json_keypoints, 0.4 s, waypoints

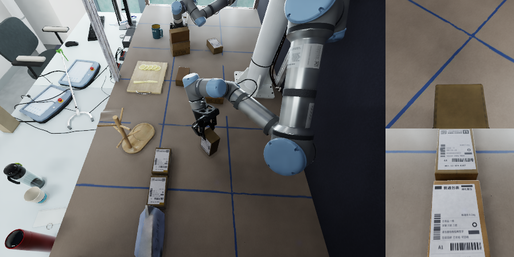R 567 -534 80, 0 -49 -87, -100 1 0, 88. L 333 555 145, -32 37 -87, 76 64 -1, 55. Camera 408 1111 1003, 1 -57 -82, -100 -3 1
{"right": {"points": [566.7, -474.6, 184.7, 620.7, -534.3, 80.7, 512.9, -533.7, 80.3]}, "left": {"points": [372.1, 511.2, 249.8, 361.9, 579.2, 144.6, 304.6, 530.8, 145.6]}}

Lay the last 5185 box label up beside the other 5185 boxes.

{"right": {"points": [566.7, -474.6, 184.8, 620.7, -534.2, 80.7, 512.9, -533.6, 80.2]}, "left": {"points": [335.6, 459.9, 257.4, 363.1, 513.5, 152.1, 328.3, 520.3, 152.4]}}
